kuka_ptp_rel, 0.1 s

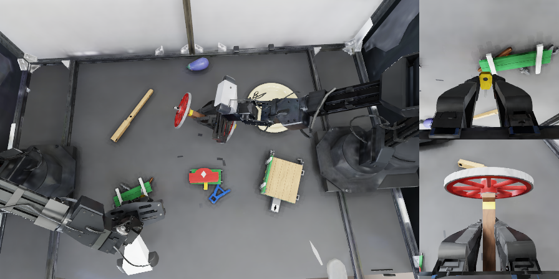R joints -16 6 42 -4 -20 3, 130 -11 126, 23 85 -48, 97 -26 0, 14. L joints -31 10 26 23 67 40, -92 152 76, 40 -3 -92, -14 99 -9, 15. Camera -162 -30 810, 31 -1 -95, -6 -100 -1

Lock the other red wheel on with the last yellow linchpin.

R: GRIP(0.0)
L: PTP_REL {A1 2.74, A2 -2.43, A3 0.71, A4 -1.34, A5 -1.74, A6 0.79}
L: GRIP(0.0)
